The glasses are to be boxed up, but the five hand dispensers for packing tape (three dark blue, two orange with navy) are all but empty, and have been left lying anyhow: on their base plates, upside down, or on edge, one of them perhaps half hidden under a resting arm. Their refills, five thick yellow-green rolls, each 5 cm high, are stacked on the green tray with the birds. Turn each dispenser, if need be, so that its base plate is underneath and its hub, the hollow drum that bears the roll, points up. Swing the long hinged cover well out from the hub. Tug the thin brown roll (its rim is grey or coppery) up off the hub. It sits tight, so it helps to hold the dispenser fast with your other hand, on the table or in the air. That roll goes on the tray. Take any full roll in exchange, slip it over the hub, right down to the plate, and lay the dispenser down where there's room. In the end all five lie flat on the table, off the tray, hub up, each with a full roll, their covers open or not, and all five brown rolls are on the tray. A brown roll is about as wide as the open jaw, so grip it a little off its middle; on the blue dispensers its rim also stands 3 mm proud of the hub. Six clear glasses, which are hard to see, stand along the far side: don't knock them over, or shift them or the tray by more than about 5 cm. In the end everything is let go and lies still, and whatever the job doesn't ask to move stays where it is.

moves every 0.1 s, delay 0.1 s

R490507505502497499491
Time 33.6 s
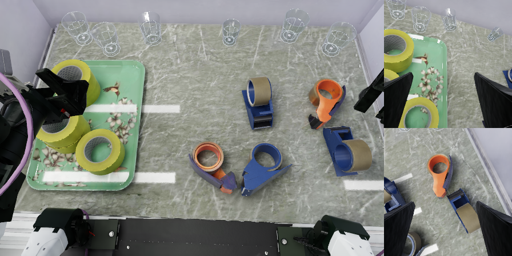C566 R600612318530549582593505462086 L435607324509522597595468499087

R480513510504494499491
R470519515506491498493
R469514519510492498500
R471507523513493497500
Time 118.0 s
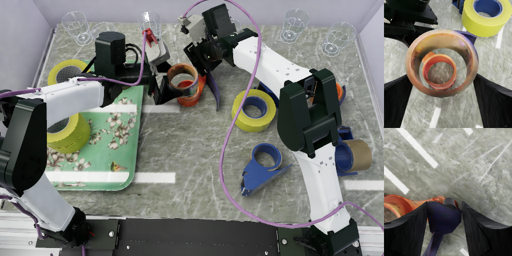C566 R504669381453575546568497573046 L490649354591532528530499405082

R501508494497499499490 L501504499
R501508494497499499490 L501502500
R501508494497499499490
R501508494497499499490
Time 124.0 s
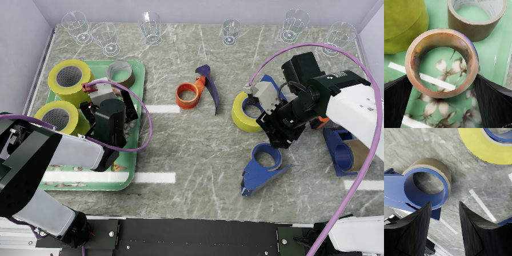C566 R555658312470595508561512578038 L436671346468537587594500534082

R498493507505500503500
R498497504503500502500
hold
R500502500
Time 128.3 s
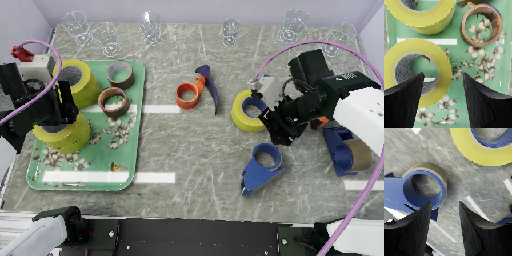C566 R555656314467593514561509578038 L417643329500572569600500500055

hold
L500498501
hold
hold
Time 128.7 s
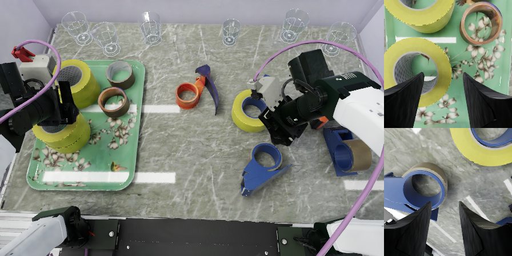C566 R555656314467593514561509578038 L417643328500573569600500500055

hold
L498506504502500500500
L497513508504500501500
L498522507504500501500
L499533503
L501539496498500500500
L502537494497500499500
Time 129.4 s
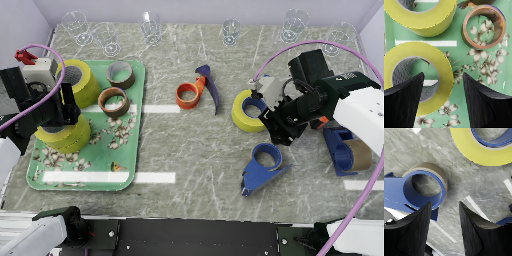C566 R555656314467593514561509578038 L416648330500571571600500500055

L501525496
L501517497
L501511498
L501510497
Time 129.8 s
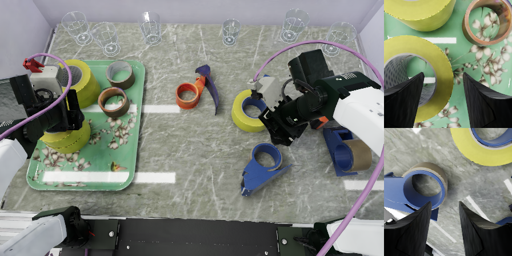C566 R555656314467593514561510578038 L416653329500572569600500500055

L501511496
L501512495
L501510495498500500460
L501505498499500500460
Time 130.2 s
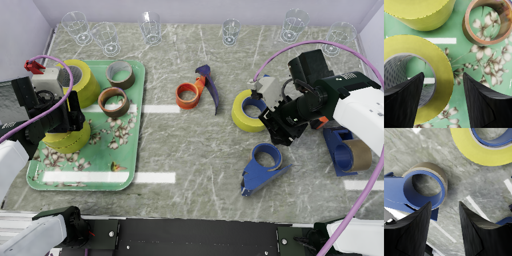C566 R555656314467594514561510578038 L417655329501572569600500500050

L500501500500500500466
L500500501500500500485
L500500501500500500484
L500500501500500500484
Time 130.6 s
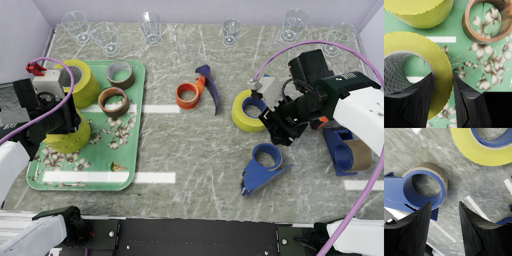C566 R555656314467594514561510578038 L417656328501573569600499500027

L500491501
L500481501
L500471501
L500461501
L499462503
